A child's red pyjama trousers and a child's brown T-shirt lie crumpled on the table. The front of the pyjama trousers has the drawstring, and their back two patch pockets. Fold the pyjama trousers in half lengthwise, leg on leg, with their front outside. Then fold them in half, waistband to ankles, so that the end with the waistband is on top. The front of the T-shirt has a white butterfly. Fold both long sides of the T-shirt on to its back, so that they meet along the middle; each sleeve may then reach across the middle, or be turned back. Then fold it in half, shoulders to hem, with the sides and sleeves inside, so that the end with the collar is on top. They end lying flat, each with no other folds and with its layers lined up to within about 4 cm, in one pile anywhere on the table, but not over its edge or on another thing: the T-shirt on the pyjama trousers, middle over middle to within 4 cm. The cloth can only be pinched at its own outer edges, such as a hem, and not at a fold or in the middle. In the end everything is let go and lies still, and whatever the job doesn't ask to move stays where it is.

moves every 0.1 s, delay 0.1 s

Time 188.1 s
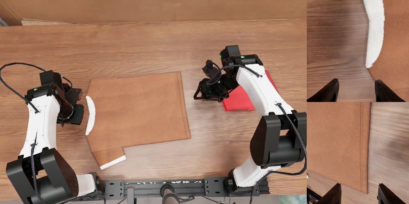C571 R542697322456589493589545510036 L423700302499600500600501493040

R506493500502501492500
R503491500502501494500
R501491500502501496500
R500490502503500497500
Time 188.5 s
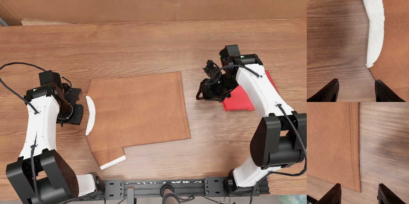C571 R544698322461592493591540508036 L423700302500600500600500492040

R499490502503500499500
R499493502
R499497501
hold
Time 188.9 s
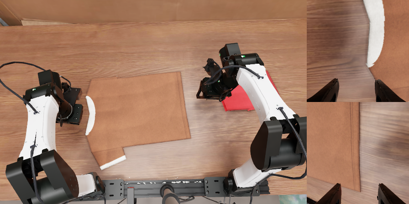C571 R544695322462592495592539509036 L423700302499600500600501491040

hold
hold
hold
hold
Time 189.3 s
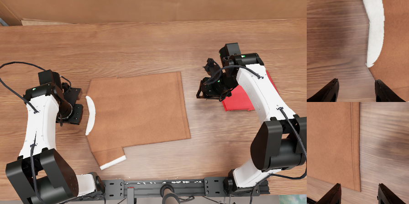C571 R544695322462592495592539509036 L423700302500600499600500491040

hold
L512502498501508500500
L524504496502516499500
L541508488503529498500
L554510482504538497500
L559508479505543496500
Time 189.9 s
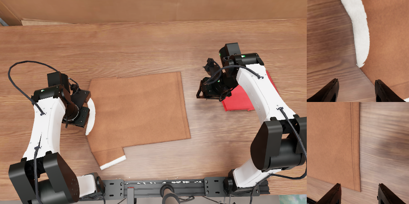C571 R544695322462592495592539509036 L433702299502600500595498469040

L559508478505545496500
L557510476505545495500
L555511474505545495500
L553513471505545495500
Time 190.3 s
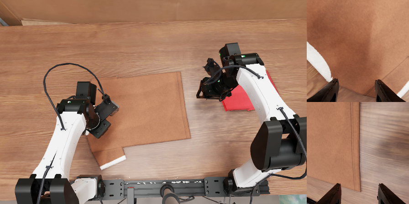C571 R544695322462592495592539509036 L452704293507600503570497428040

L553513469505545495500
L550518466504545495500
L548522464504544494500
L530518473502530496500
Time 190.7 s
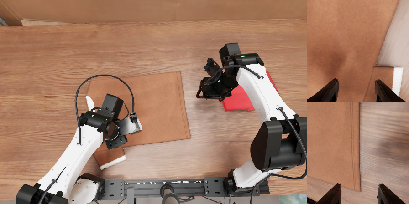C571 R544695322462592495592539509036 L469709284514599503527499404040

L513510482500516498500
L504504492501507499500
L503504494501504499500
L502504494501503499500
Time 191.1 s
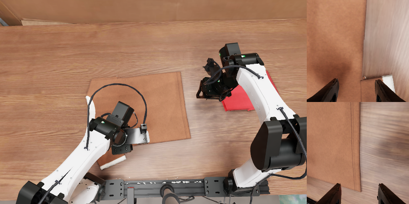C571 R544695322461592495592539509036 L472710282515599501516499401040

L502504494
L501503494
L501502497
hold
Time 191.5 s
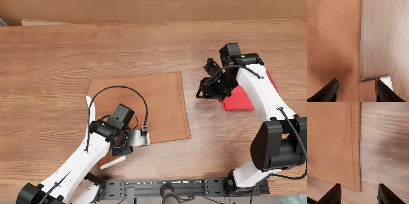C571 R543695322461592495592539509036 L472711280516599502514499401040

hold
hold
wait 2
L501505500
L502511500
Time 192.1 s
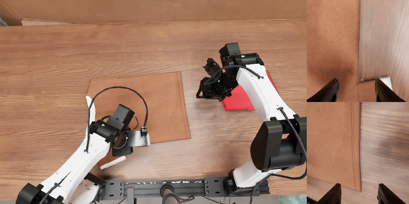C571 R543695322461592495592539509036 L473712280516599502513500401040

L502519500
L501524499
L500525496496499502500
L499522496496499502500
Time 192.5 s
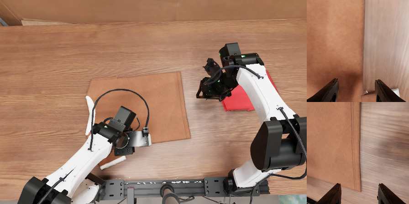C571 R543695322461592495592539509036 L474718281518598504512502401040

L498516497497499502500
L498512497497498501500
L498510497498498501500
L498510497498498501500
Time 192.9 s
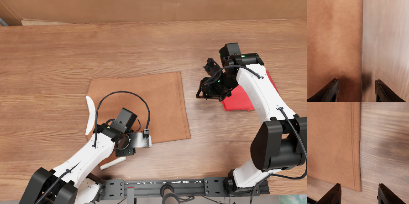C571 R543695322461592495592539509036 L474721281518598504512501401040

L497508497497498502460
L498506497497498502460
L498504498498498501486
L498504499498498502489
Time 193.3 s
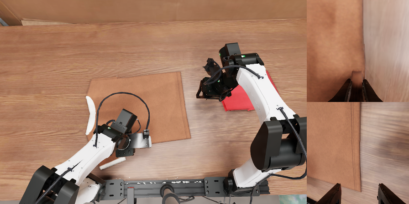C571 R543695322461592495592539509036 L474722281518598503512501401012

L497504498498498502489
L497504498498498502489
L498504498498498502490
L497504498
L497504498
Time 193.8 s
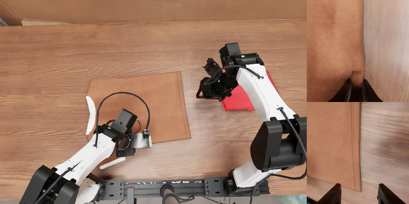C571 R543695322461592495592539509036 L475723281518598503513501401012

L497503499
L497503499
L497503499
L497503499
L497503499
L496492501493500501490
L496481503488500501490
L499463512485500498490
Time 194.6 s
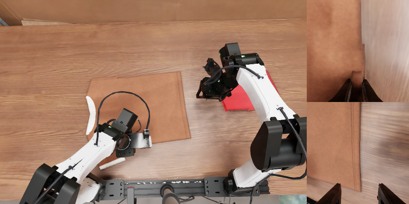C571 R543695322461592495592539509036 L473721279515599494513492401012

L503450524486500495490
L505446532488501493490
L505448534490501493490
L503456538492502493490
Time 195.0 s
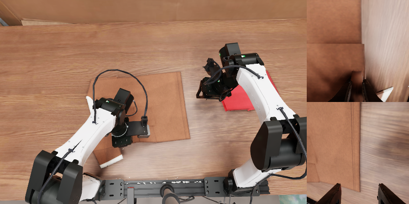C571 R543695322461592495592539509036 L473705284516595474515472405012

L501463542495502494490
L498478545496502495490
L497488545496502495490
L495503542495501496490
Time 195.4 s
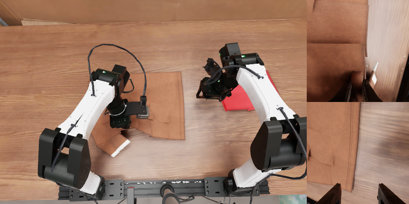C571 R543695322461592495592539509036 L472697297519592466514463408012

L495512540495501496490
L495520534494501497490
L496525529493501496490
L496527522493501496490
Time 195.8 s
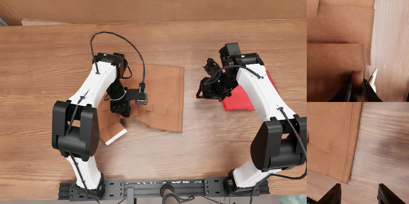C571 R543695322461592495592539509036 L472705308520589458513455412012

L496527518494500496490
L497515513497500497490
L498505511
L499497511502500497490
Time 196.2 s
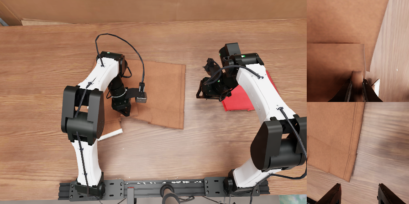C571 R543695322461592495592539509036 L471713310521585451512448415012

L499497510502500498490
L498497508
L498498507
L498498505
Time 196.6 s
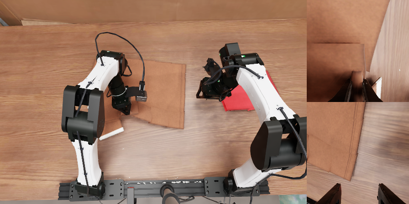C571 R543695322461592495592539509036 L471712312522586453512450414012

L499499502
hold
hold
hold
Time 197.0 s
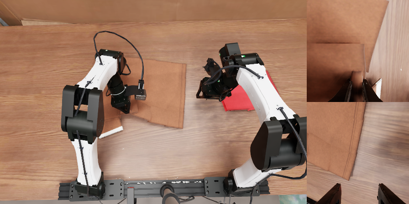C571 R543695322461592495592539509036 L471712313522585453511450414012

L500500500500500500525
L500500500500500500525
L500500500500500500518
hold
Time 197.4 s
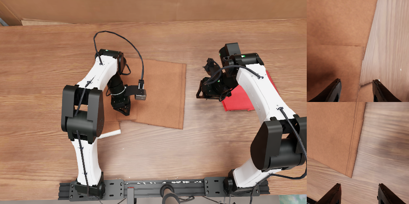C571 R543695322461592495592539509036 L471712313523585453511450414035

hold
hold
L497494505502500499500
L494488511504500499500
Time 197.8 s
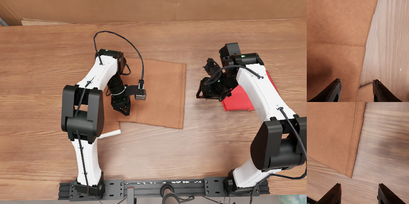C571 R543695322461592495592539509036 L471712313523585453511450414035

L492474516509500497500
L492464517512500497500
L494451515515501496500
L496439515519501496500
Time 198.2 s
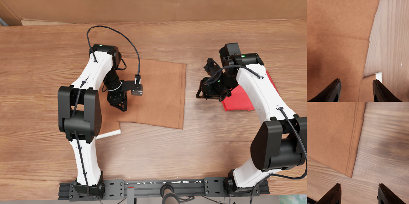C571 R543695322461592495592539509036 L468705317525587458511454412035

L498451511517501496500
L500470506511501497500
L500487501505501499500
L500492500
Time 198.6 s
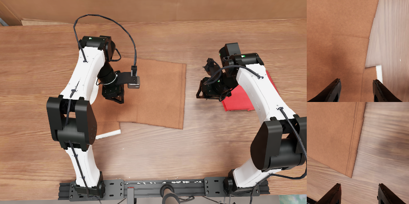C571 R543695322461592495592539509036 L467695320527591469509465407035

L500492500
L500492500
L500492500
L500492500
L500494500
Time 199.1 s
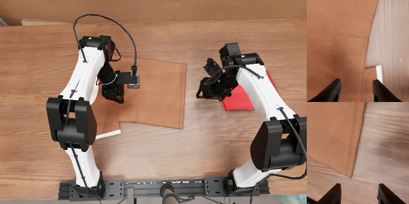C571 R543695322461592495592539509036 L467694320527591470509466406035

L500497500
hold
hold
hold
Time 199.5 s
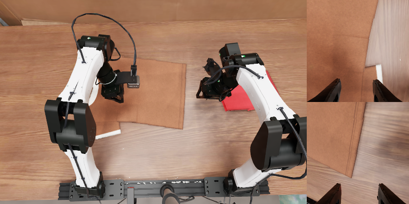C571 R543695322461592495592539509036 L467693320528592471509467406035

R494502508496508499493 L497507490502499504500
R487504516492515498493 L493512480505499507500
R477509526487527496483 L486521464508497512505
R471512531483536495486 L481528455509495516505
R469514534480542494484 L479533449509494518500
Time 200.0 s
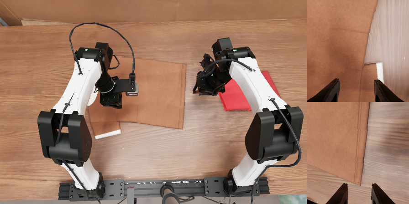C571 R536698330462592493592538489016 L464697312522596483512480403040

R470514534479546492490 L478536449509494519500
R470515533479548491491 L476538450509493519500
R469516532480548490500 L475539451509492518500
R469518530480548490500 L481528467504493513500
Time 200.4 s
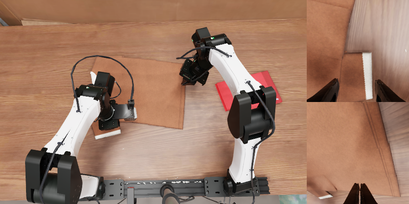C571 R523702341463592488580525445000 L459707296507600499518497402040

R469520530480549489500 L487517482500495509500
R469526528481549488500 L493510495499496506500
R468532526482549488500 L496509495499497504500
R481525516487536490500 L497509494498498504500
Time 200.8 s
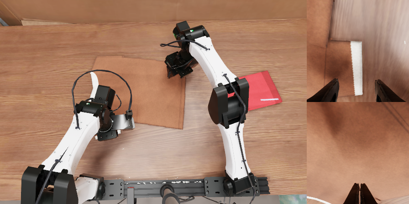C571 R510710351465593486549505413000 L456709293502600500522500402040

R494514508492523493500 L497509494498499503500
R504503504497513495500 L498507496498499502500
R506498505500507496500 L498505498
R507500504501504496500 L499504499
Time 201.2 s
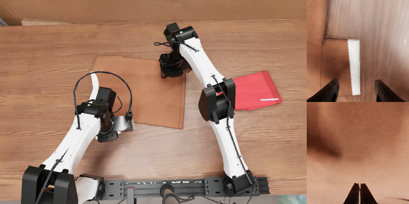C571 R507713351466593484533496406000 L455710292500600500523500403040

R507500504501503497500 L500503498
R506502503501502497500 L500503498
R504501501 L500502499
R503501500
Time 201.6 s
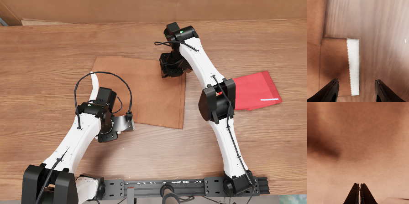C571 R508713352468593485531495405000 L455711292500600499523499403040

R502500499
hold
hold
R500498500
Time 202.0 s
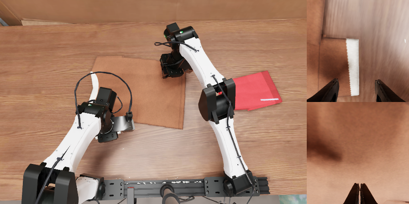C571 R508714351469594484531494405000 L455711292499600499523499403040

R499497501
R499496501
R499496501
R499496501
R499496501
R500496501
R500496501
R500496501
R500496501
R499497501
R500498501
R500498501
R500498501
hold
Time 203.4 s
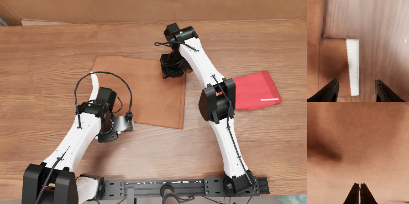C571 R508714351469594485531495405000 L455711292499600499523499403040

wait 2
R498505499499500500500 L501506500
R496511498498500499500 L502511501
R496518497496500498500 L502519499
R496525497495500498500 L503522498
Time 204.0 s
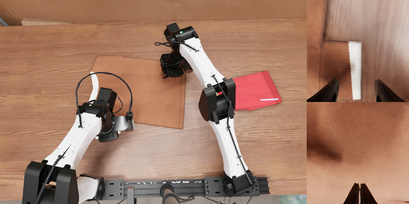C571 R508713352468594486531496405000 L455715293500600500523500403040

R496532496495500498500 L503521497
R498540492493500497500 L502518497
R499540490492500497500 L501513498
R499540489492500497500 L501509498
